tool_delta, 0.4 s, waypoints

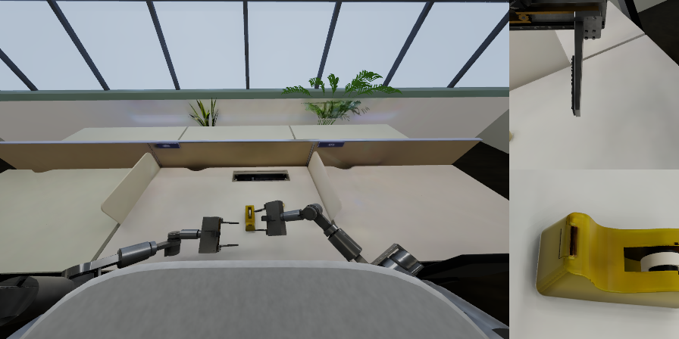R 12 765 400, -72 65 23, -5 -38 92, 94. L -95 734 312, 100 0 1, 1 39 -92, 94. Base. Camera 893, 0 68 74, 100 0 0

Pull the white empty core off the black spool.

L500500500500500500501 B520500500
